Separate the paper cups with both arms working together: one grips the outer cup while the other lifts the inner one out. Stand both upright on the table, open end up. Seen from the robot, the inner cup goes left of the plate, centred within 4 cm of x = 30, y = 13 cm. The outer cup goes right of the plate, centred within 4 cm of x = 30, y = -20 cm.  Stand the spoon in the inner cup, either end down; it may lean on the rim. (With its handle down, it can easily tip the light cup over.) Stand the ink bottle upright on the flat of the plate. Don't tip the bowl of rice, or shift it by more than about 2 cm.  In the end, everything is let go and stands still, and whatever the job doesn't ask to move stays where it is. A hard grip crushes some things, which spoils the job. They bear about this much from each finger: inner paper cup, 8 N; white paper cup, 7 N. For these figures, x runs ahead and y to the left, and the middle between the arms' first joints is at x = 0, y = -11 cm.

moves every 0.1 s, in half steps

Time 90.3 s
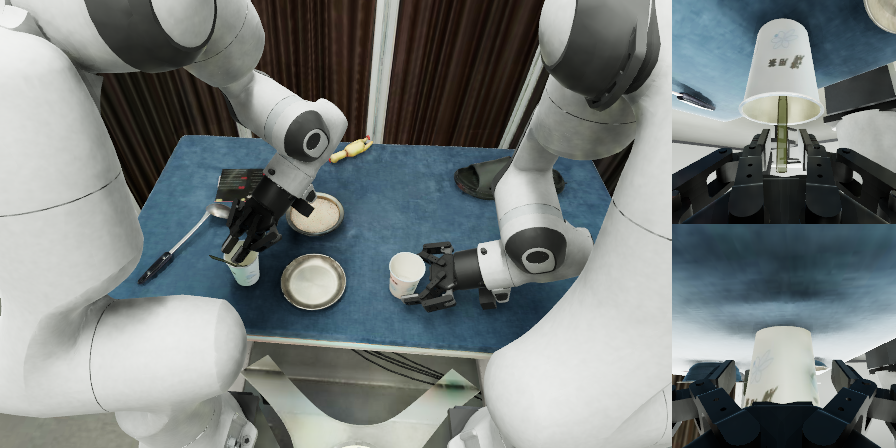C551 R534680360414550513484499401085e569533327 L450663364441557443569499428026e450533335

R523494495 L514486512
R549492491 L528472526
R575488485 L540462541
R592484479 L550452549
R596468478 L561454562501498496540
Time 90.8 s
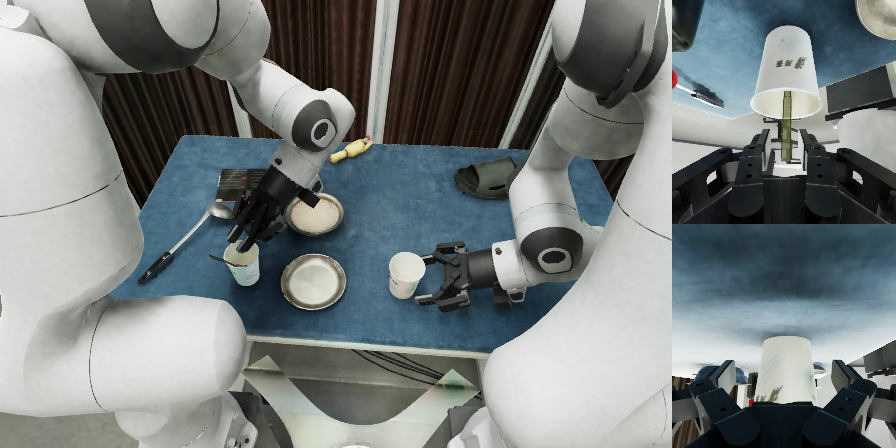C551 R543680359416552514484500401085e571532325 L453658370440558445568502427027e451533335

R590452477499498506500 L568460567503496492540
R566450480499498508500 L563472558503496490540
R554432482499498508500 L561480560500496488540
R546420479497498507500 L559488562500496486531
R541412476497496507500 L560494564498496486519
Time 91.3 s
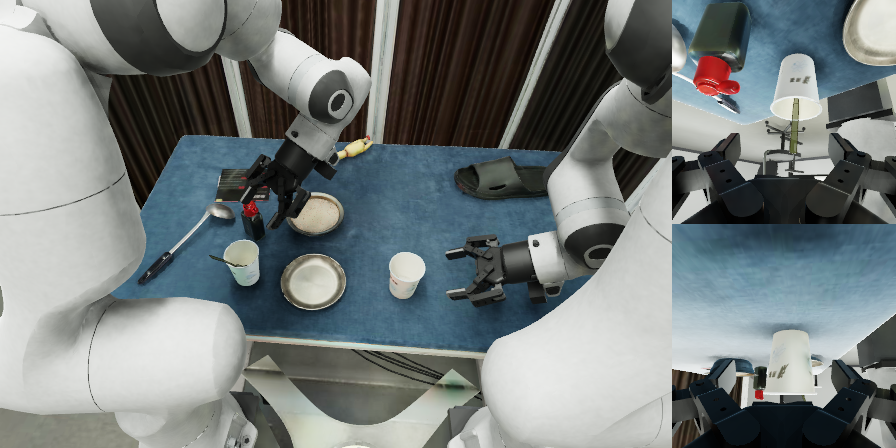C551 R556672359416553514484500401085e577528317 L462653381442564450568505427082e453534336

R527428476499498506500 L555508575500496484507
R514450474499500508500 L548520584499496482500
R502472469499498508500 L539526575498496484500
R499488466495496507500 L523542575500496484500
R499496468495494507500 L510552571500498486500
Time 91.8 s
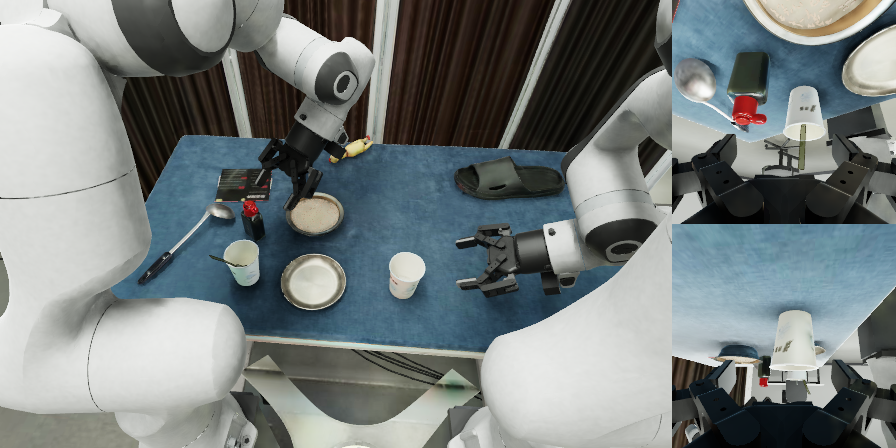C551 R558665359416551515483502401085e579525308 L468655394448571453569503428085e453538341

R502496471495494505500 L502554568500500486500
R503496477497498505500 L500542553499502490500
R504498485 L499536547499502492500
R503498492 L498530543499502492500
L496528543501504494500
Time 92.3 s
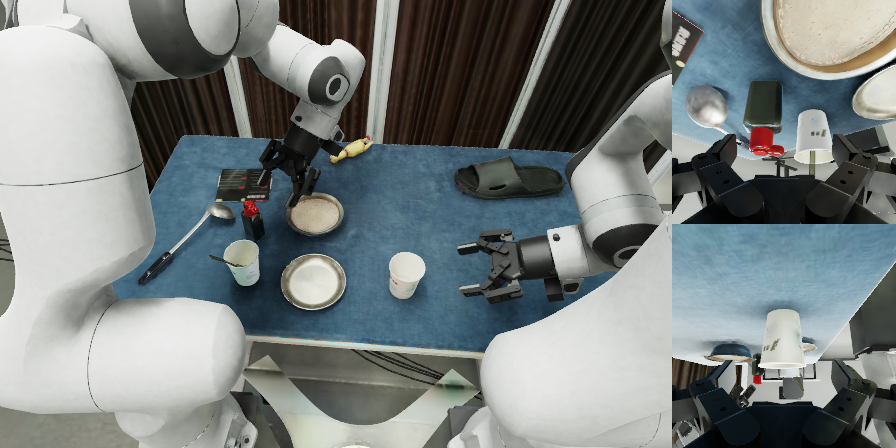C551 R559664356414550513484499401085e579525307 L467661401452574453570501429085e452542346

L496526541501504494500
L495524537499504494500
L497522533499504494500
L497522533499504494500
L495522533499502494500
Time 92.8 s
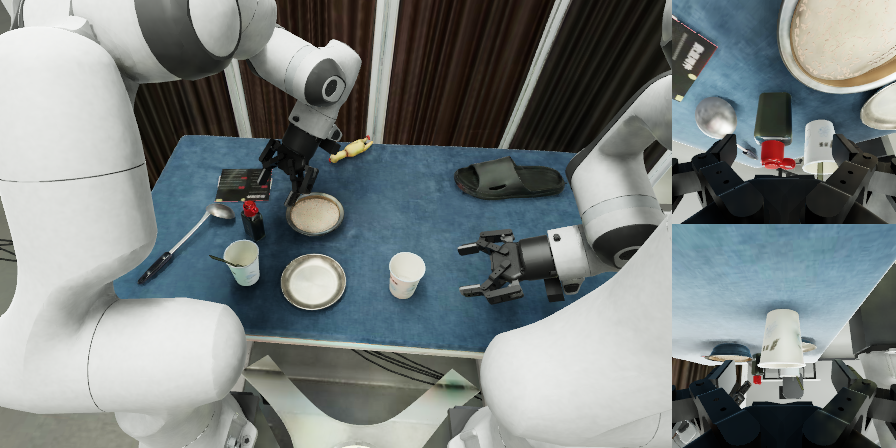C551 R559664355414550513484499401085e579525307 L466664404453576455570502429085e451543348

L494522531497502494500
L496518527497502494500
L497516523497504496500
L499512520
L499510518
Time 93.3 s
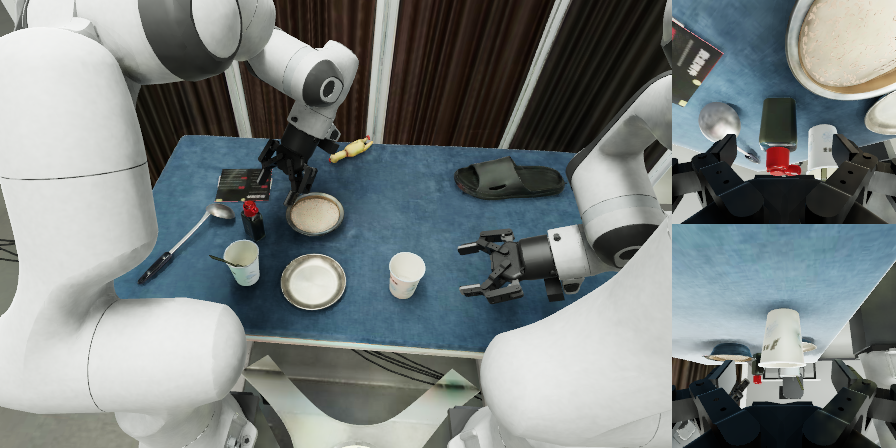C551 R559664356414550514484499401085e579525307 L466665406453576456570502429085e451544349

L501510518
L501510518
L500510514
L499508510
L499504504
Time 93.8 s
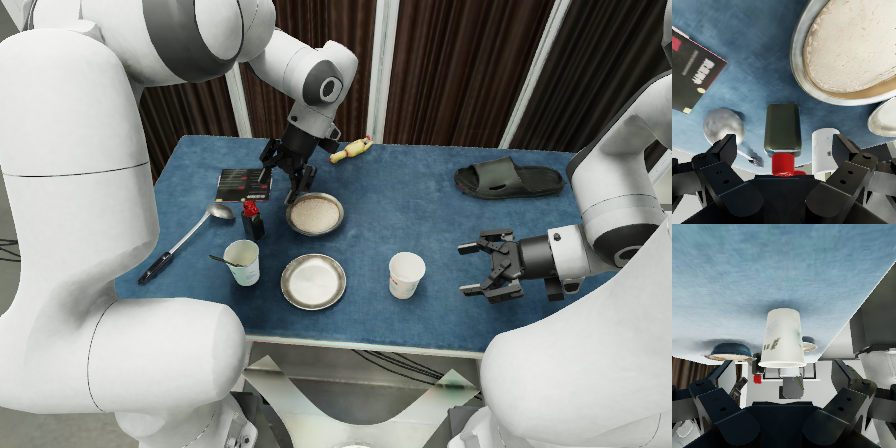C551 R559664356414550514484499401085e579525307 L466667408454577456569500428085e451546350

hold
L500496498
L500494498
L499494496
L499494496
L499494496
L499494496
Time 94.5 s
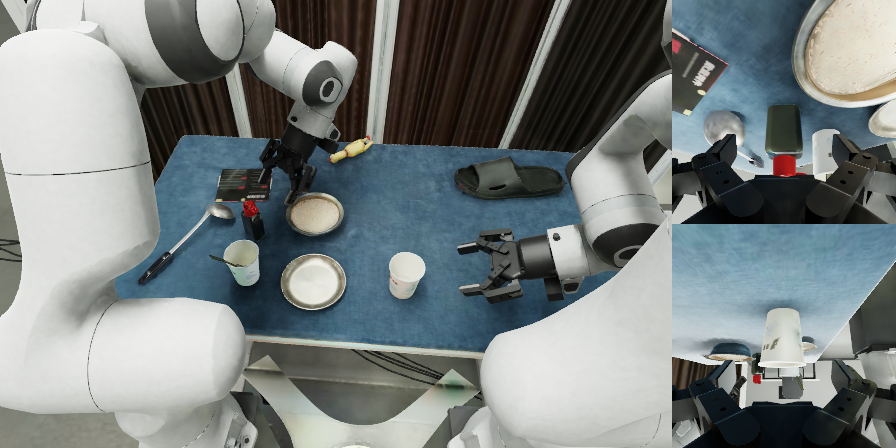C551 R559664356414550513484499401085e579525307 L466667408454577455569499428085e451546351

L500494498
L500496498
L500496498
L500496498
L500496498
L500496498
L500496498
L500496498
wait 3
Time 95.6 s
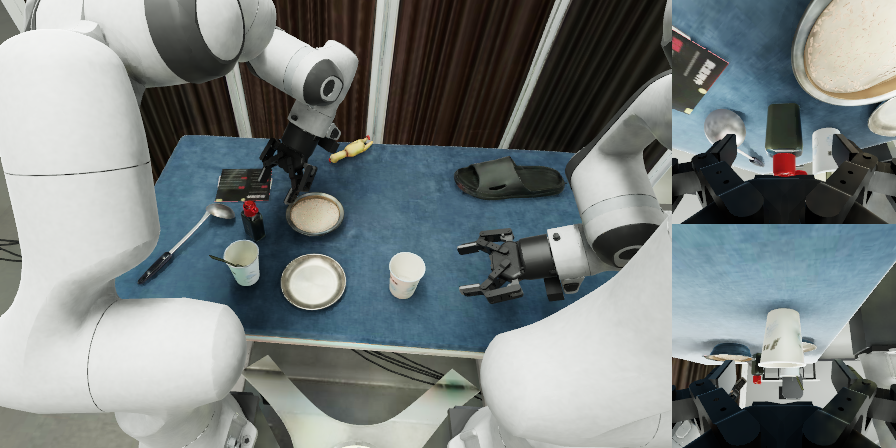C551 R559664356414550513484499401085e579525307 L466666408454577455569500428085e451546351

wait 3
L481516479500496500500
L465530465500494500500
L463530465500494500500
L460534463502492498500
L463530467504492497500
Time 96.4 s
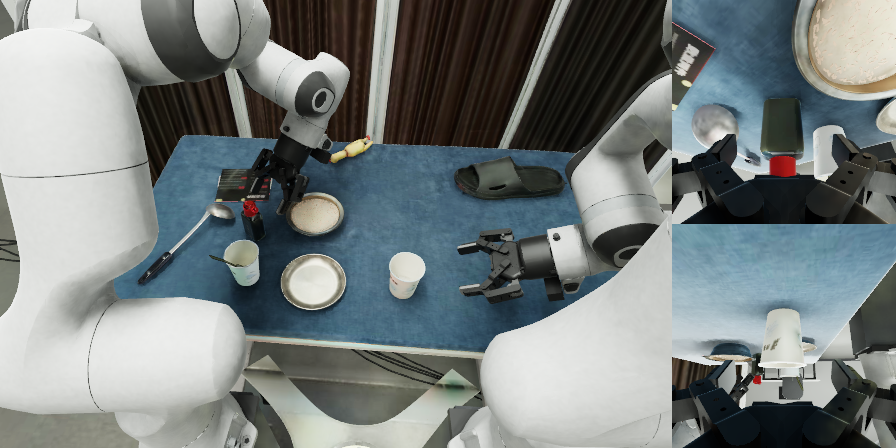C551 R559664356414550513484499401085e579525307 L461670403453575453570499429085e450545350

L465528471504492497500
L470524474506492497500
L476520477506492497483
L481516482506494499483
L486514484506494499485
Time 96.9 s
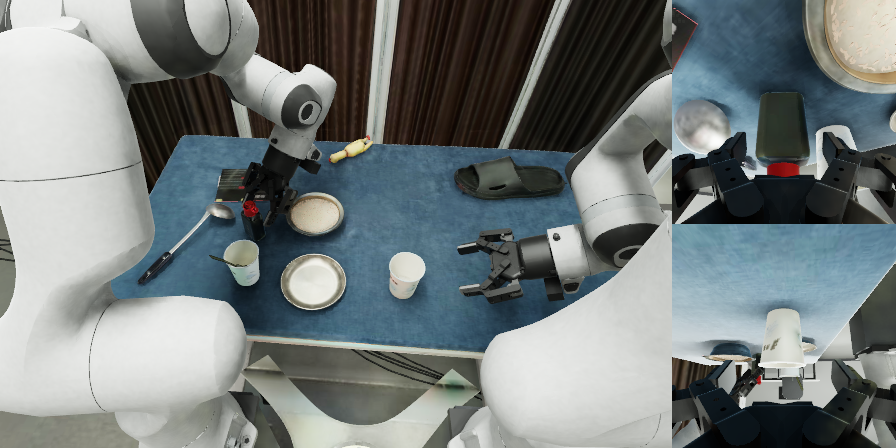C551 R559664356414550513484499401085e579525307 L456674398455575452571498430068e448544349

L488512490506494499500
L489512492506496499500
L489512492506496499500
L487514492506496499500
L489512495506496499500
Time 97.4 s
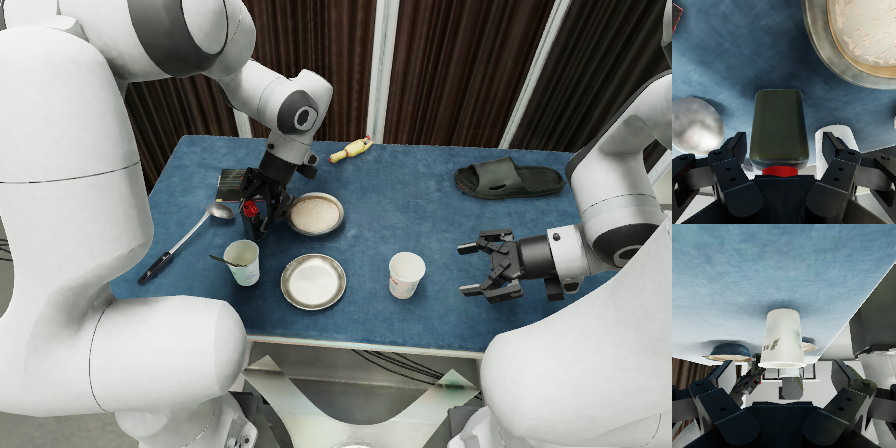C551 R559664356414550513484499401085e579525307 L454676396455575452572498430068e448543348

L492508499506496499500
L494506503506496499500
L495504505506496499500
L497504505506496499500
L497504505506496499500
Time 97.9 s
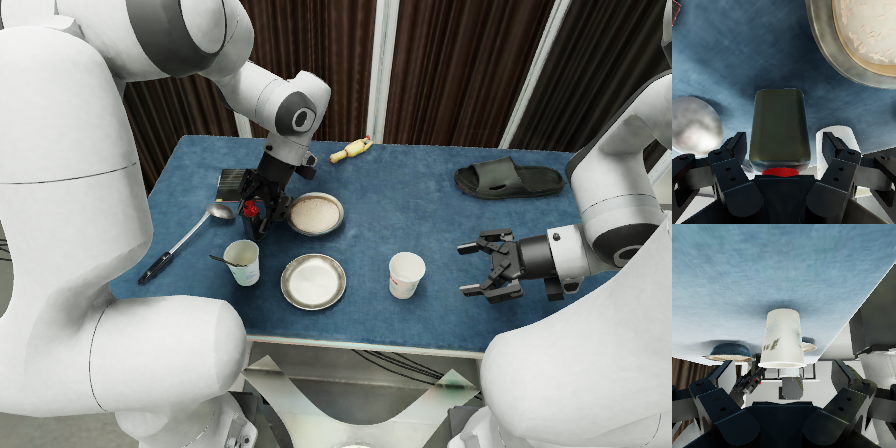C551 R559664356414550513484499401085e579525307 L454676395456576452572498431068e447543348

L496504503
hold
hold
hold
hold
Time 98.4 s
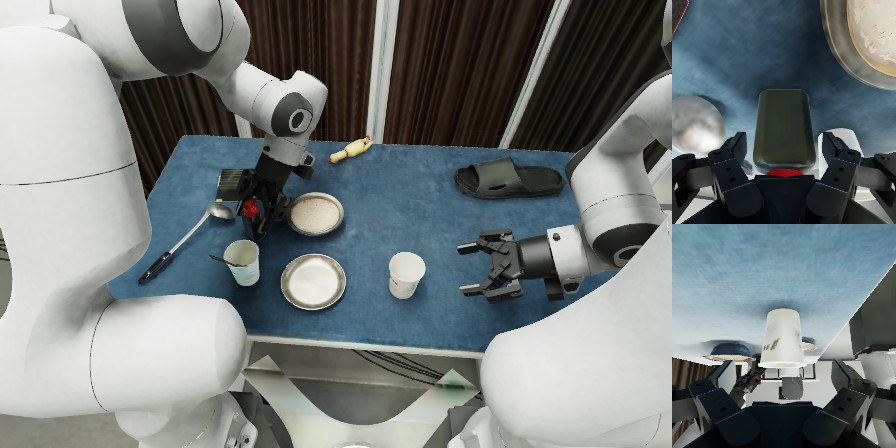C551 R559664356414550513484499401085e579525307 L453677396457577453573499432068e447543347

hold
hold
hold
hold
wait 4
L500500500500500500460
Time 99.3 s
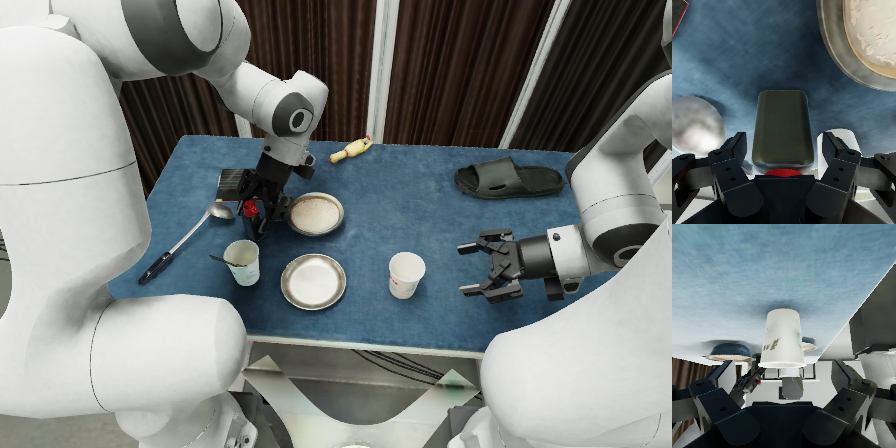C551 R559664356414550513484499401085e579525307 L453676396457577453573499432066e447543347

L500500500500500500460
L500500500500500500460
L500500500500500500460
L500500500498500500460
L500500500500500500460
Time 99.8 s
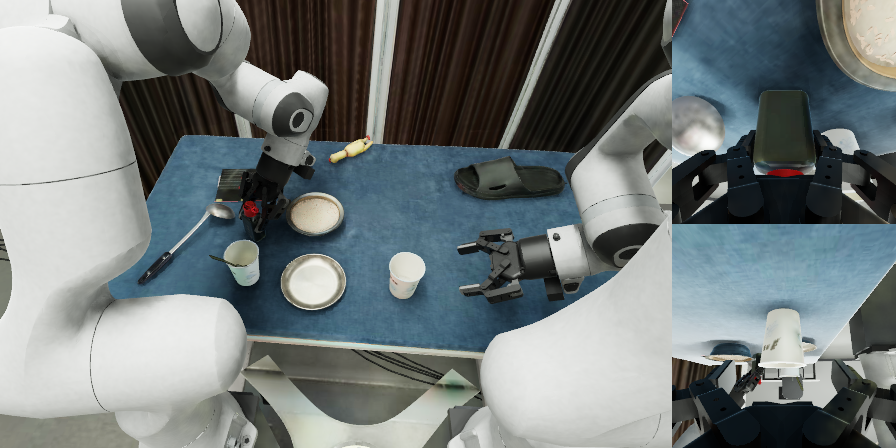C551 R559664356414550513484499401085e579525307 L453676396457577453573499432046e447542347

L500500500500500500460
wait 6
L504470497
L510438497
L529426478
L549422459
L559434445
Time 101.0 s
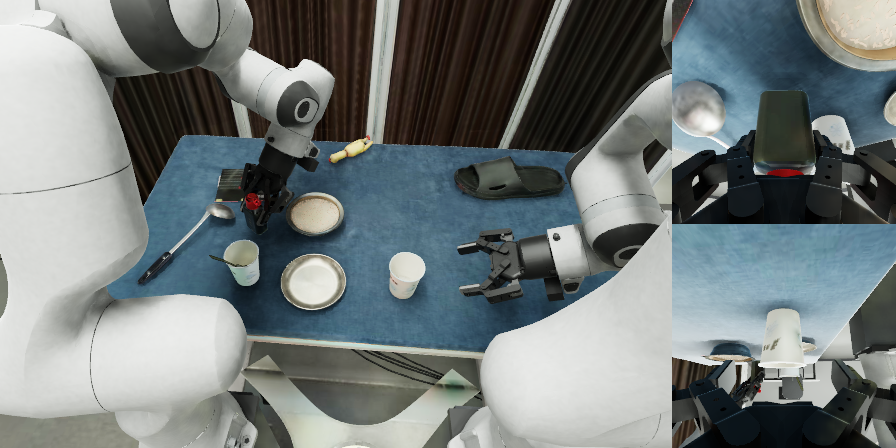C551 R559664356414550513484499401085e579525307 L456669394456577454572501431046e448539343

L567454430
L569472421
L575484416
L559492435
L560492437
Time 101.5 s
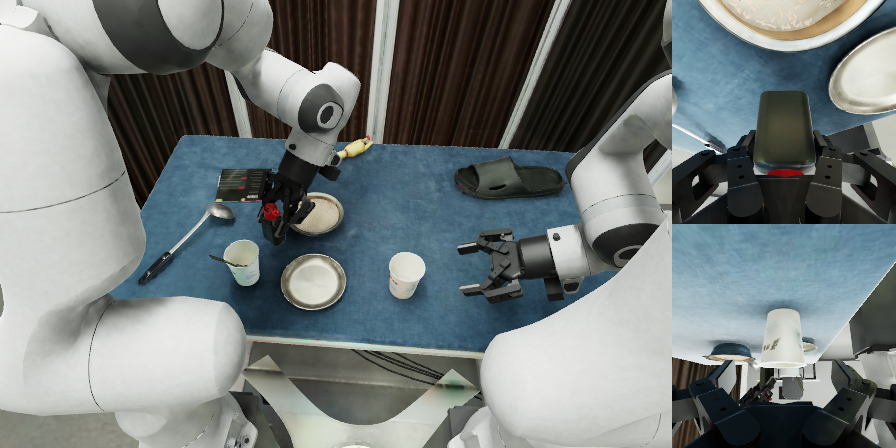C551 R559664356414550513484499401085e579525307 L468665382455576454572500430046e452534336

L564492438
L573492431
L561492445
L562494441
L560496443
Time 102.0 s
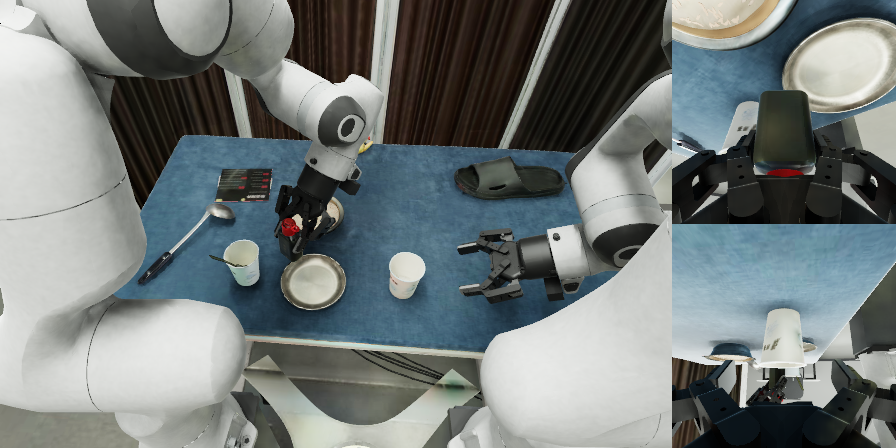C551 R559664356414550513484499401085e579525307 L477665372455576454572500430046e455532333

L560500443
L555500448
L545498459
L534504467
L527510474
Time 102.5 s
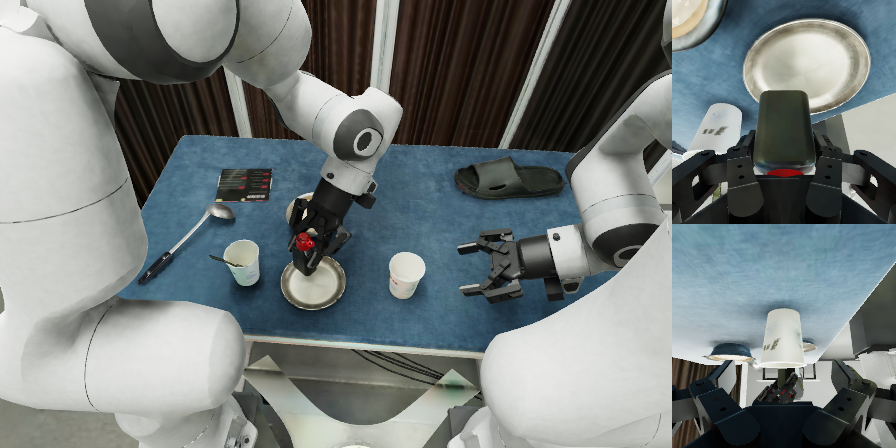C551 R559664356414550513484499401085e579525307 L484666365454576454571501430046e457532332

L523512478
L523514478499494496490
L523514480497494496490
L525514480497496496490
L526516482497496496490
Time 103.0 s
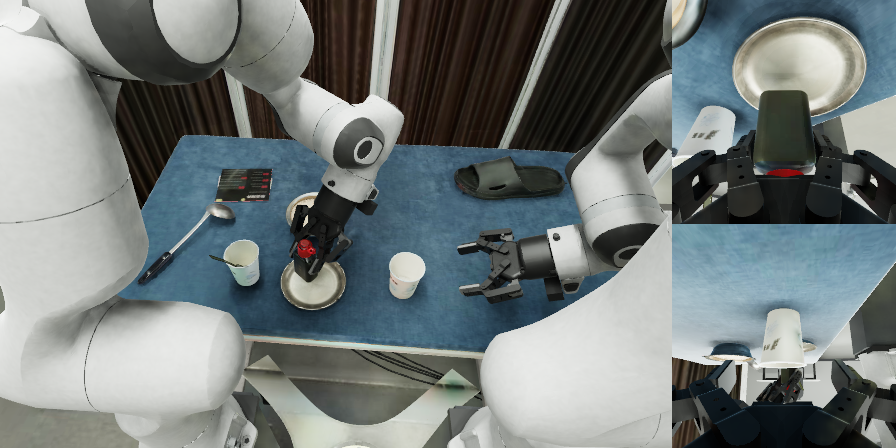C551 R559664356414550513484499401085e579525307 L485668363454577455571501430046e457532331

L528516482497494496490
L526514486498494498490
L525512488497494496490
L523510491495494497490
L521510493495494497490
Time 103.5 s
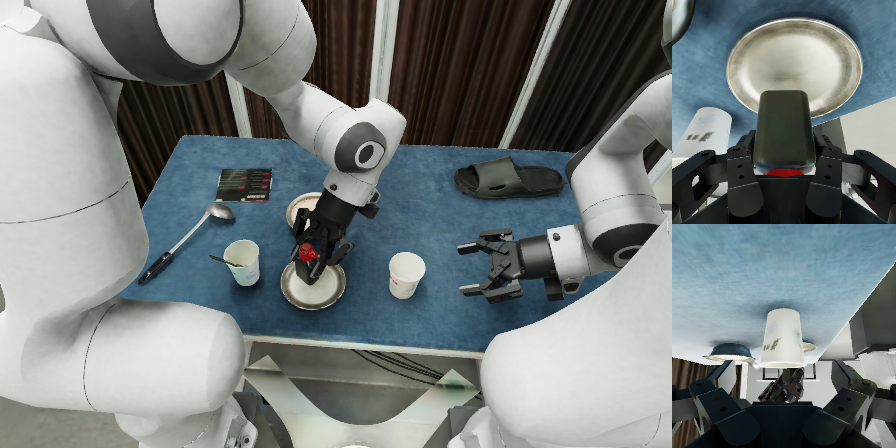C551 R559664356414550513484499401085e579525307 L485669362454577455571502430046e458532331

L521510493495494497490
L521510493495494497490
L520510495495496497490
L514508498
L510506503
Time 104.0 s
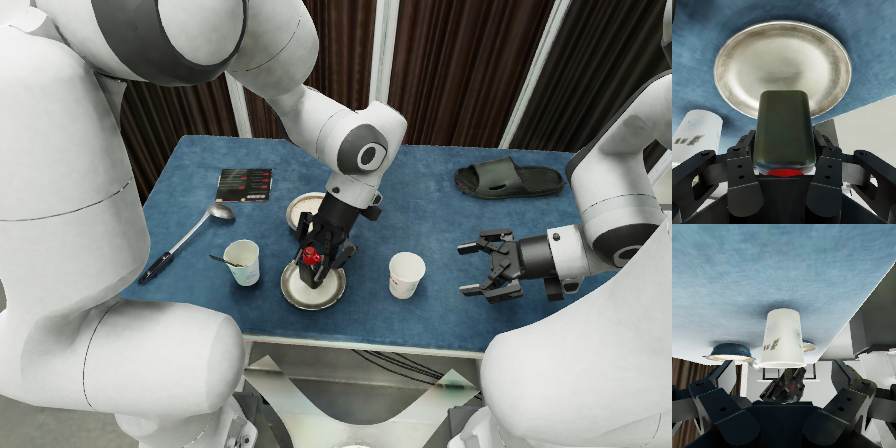C551 R559664356414550513484499401085e579525307 L487670360456577453573500431046e458532332

L507502505
L503500508
L501498504
L498496502
L498496498
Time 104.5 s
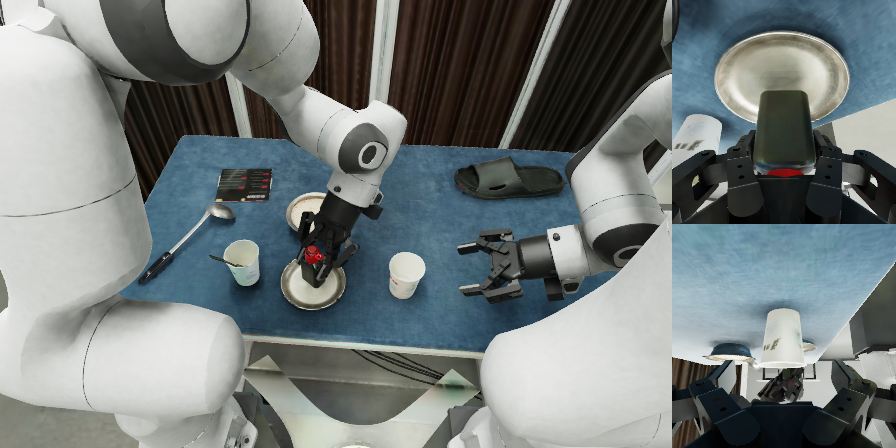C551 R559664356414550513484499401085e579525307 L488671361457577453573499432046e459533333

L498496498
L498496498
L498496498
L498496498
L498496498
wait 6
L500506502
L500514502
L500520502
L501526504
L499530504
L499534504
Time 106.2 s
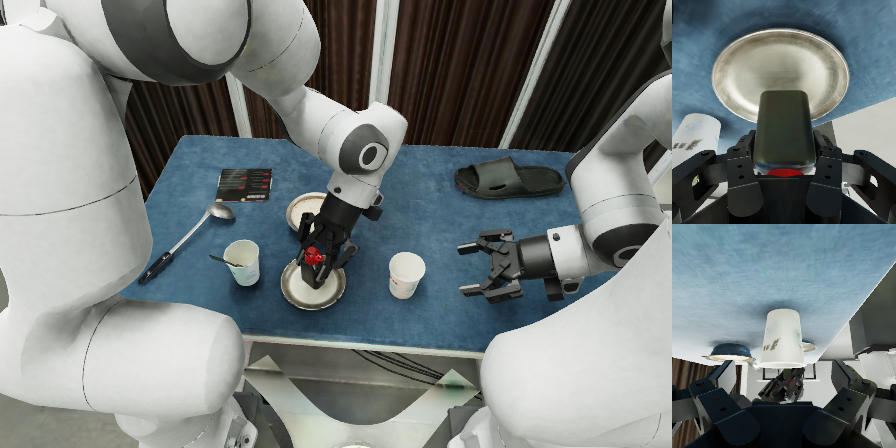C551 R559664356414550513484499401085e579525307 L488671360457576452573499432046e459533334

L499536506
L499536506
L499532508
L499528508
L499524510
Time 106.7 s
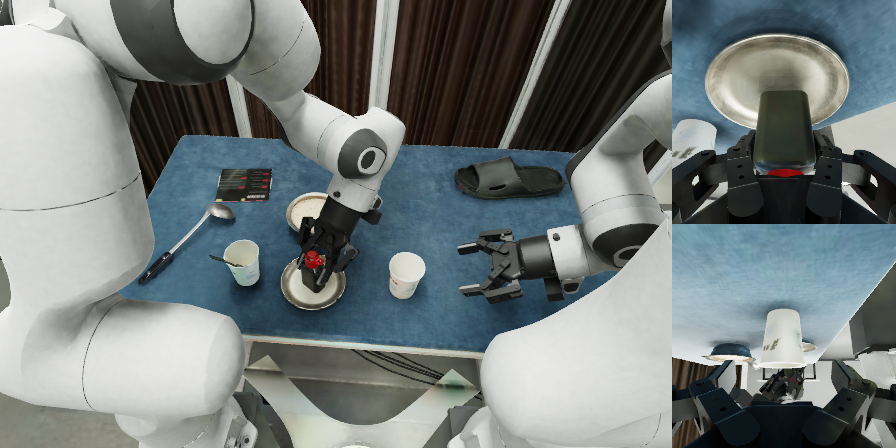C551 R559664356414550513484499401085e579525307 L488674360457576451573497432046e459535335

L497522510
L498520512
L498520512
L497518510
L499514506
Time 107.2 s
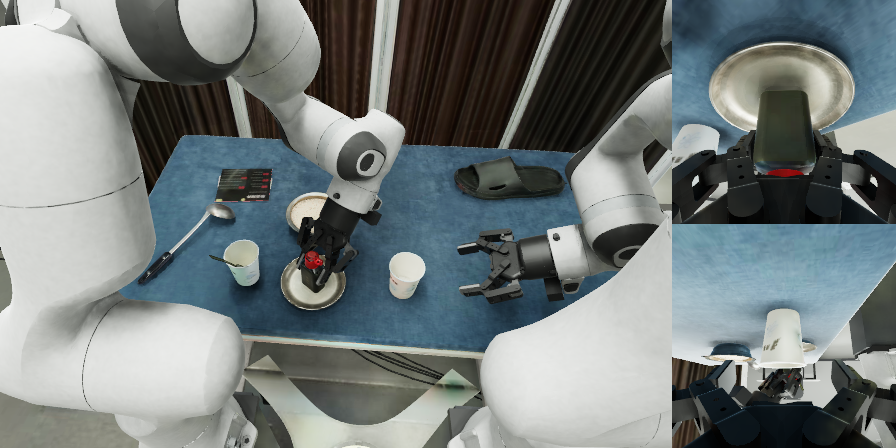C551 R559664356414550513484499401085e579525307 L488675361457576452573499432046e459535336

L500508502
L500504502
L500504502
L500504502
L500504502
L500504502502500500528
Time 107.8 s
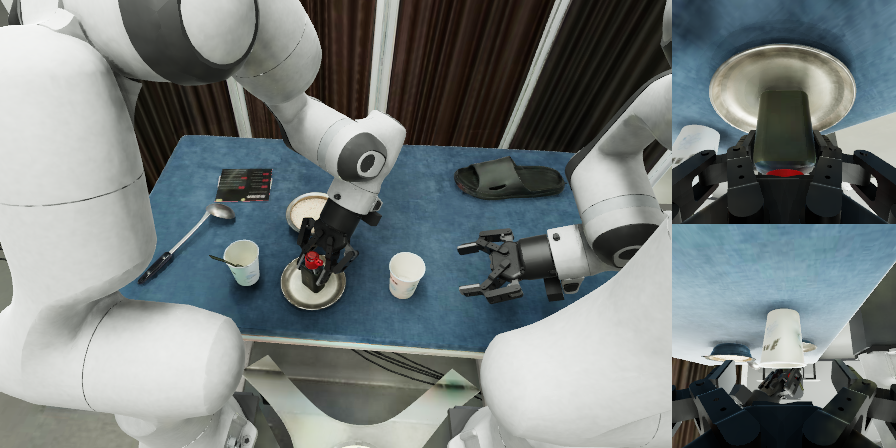C551 R559664356414550513484499401085e579525307 L488676361456576453573499431046e459536337

L500504502502500500528
L500504502502500500528
L500502500500498500520
L500498498500498500508
L500496498
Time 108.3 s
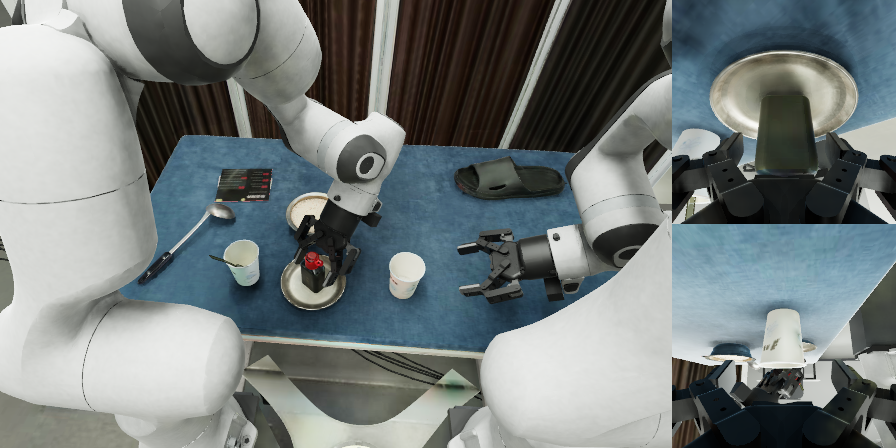C551 R559664356414550513484499401085e579525307 L488677361456577453573499432074e459536337

L500494498
L500494498
L500494498
L500494498
L500494498
L500494498
L500494498
L500494498
L514474514
L528454528
L540434541
L549422545
L558404550
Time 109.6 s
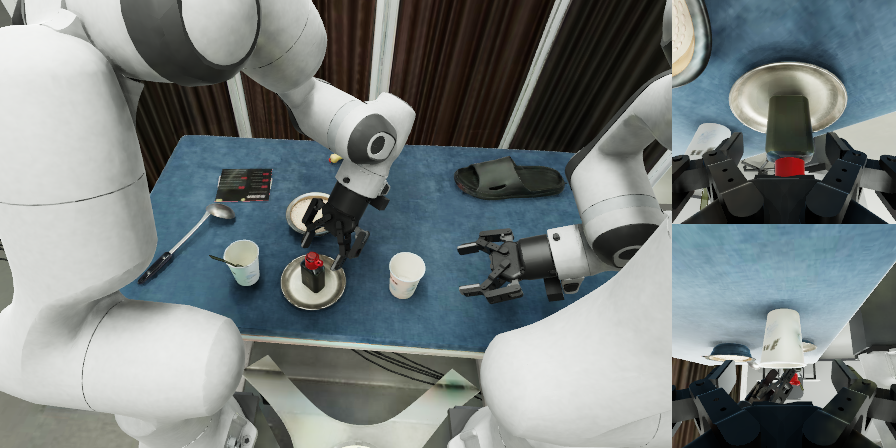C551 R559664356414550513484499401085e579525307 L493669368456577454574501432074e460536337

L560392554
L563378556
L563372558493502497500
L546408538493502497500
L527448520493502497500
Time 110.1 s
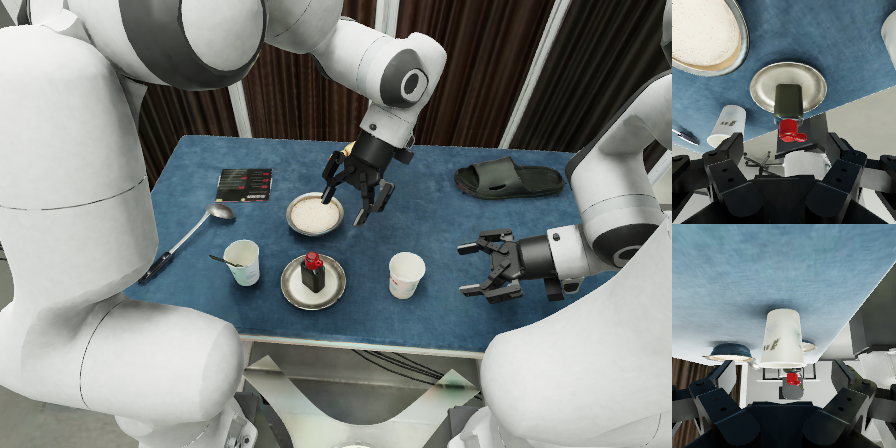C551 R559664356414550513484499401085e579525307 L503648379456578455574503432074e462535335

L512484502493502497500
L503502492492502497500
L501504490492502497500
L501504490492502497500
L499506492493502497500
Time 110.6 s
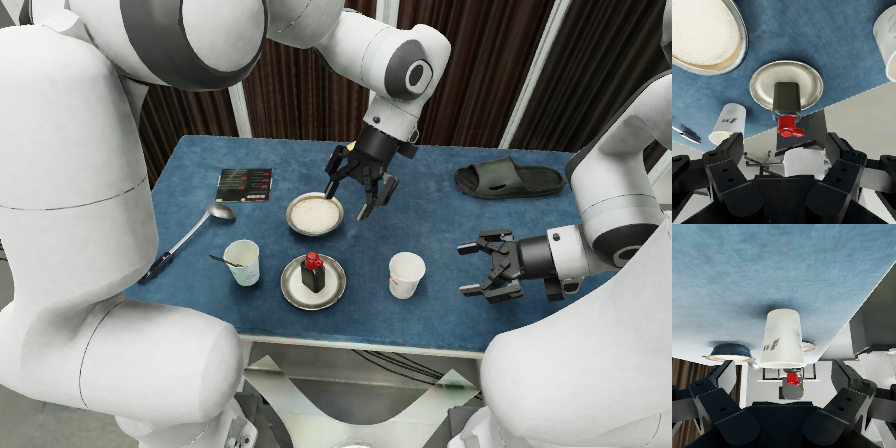C551 R559664356414550513484499401085e579525307 L504647379456577454573501432074e462535335

L499506496
L500506498
L500506500
hold
hold
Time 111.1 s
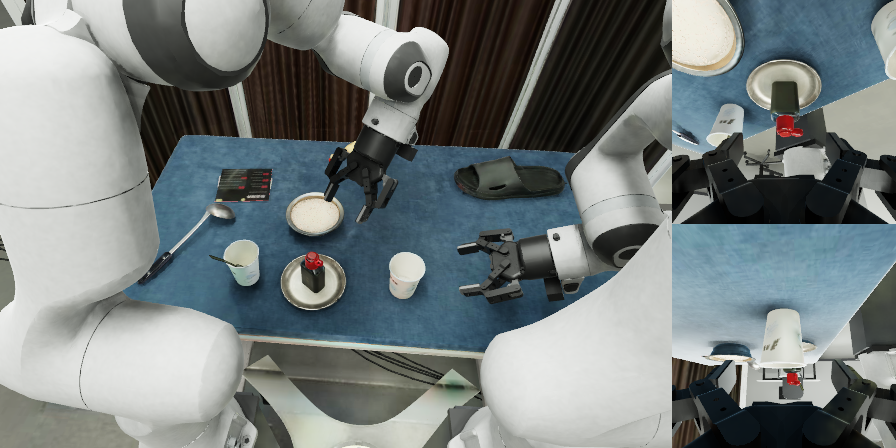C551 R559664356414550513484499401085e579525307 L504648378456577453573499432074e462535335

hold
hold
hold
hold
hold
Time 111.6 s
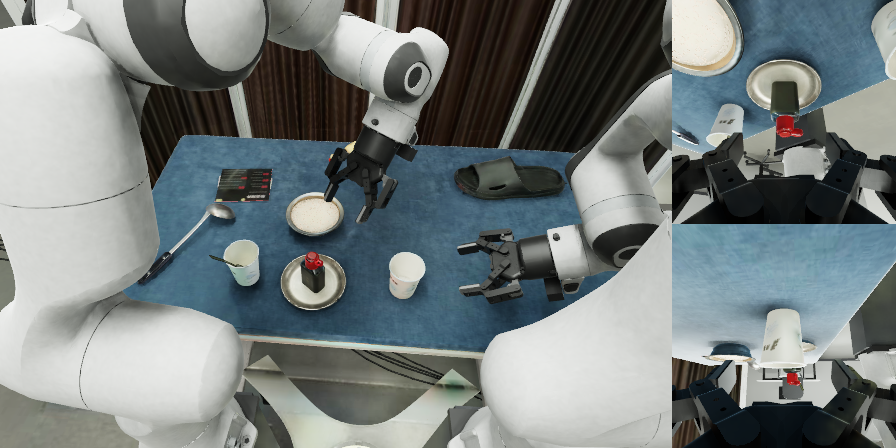C551 R559664356414550513484499401085e579525307 L504648378456577453573499432074e462535335

hold
hold
hold
hold
hold
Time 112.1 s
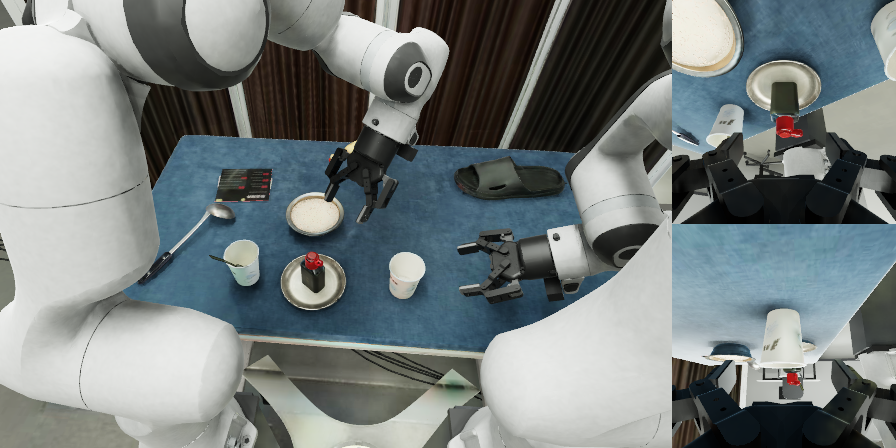C551 R559664356414550513484499401085e579525307 L504648378456577453573499431074e462535335

hold
hold
hold
hold
hold
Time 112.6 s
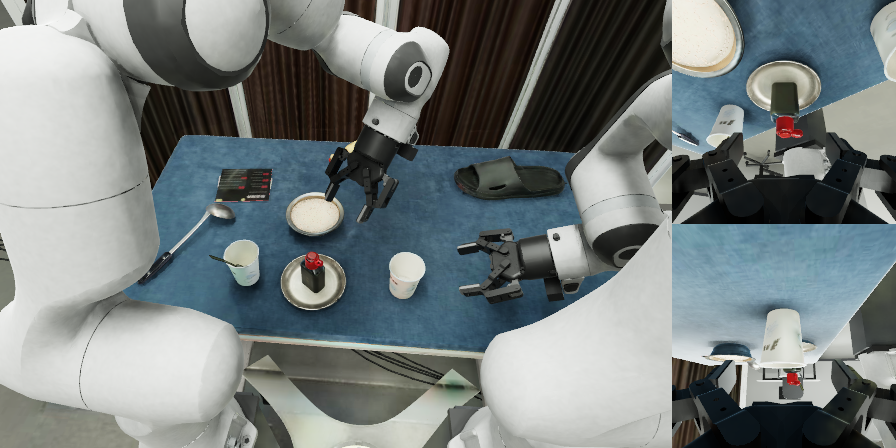C551 R559664356414550513484499401085e579525307 L504648379457577453573499431074e462535335

done
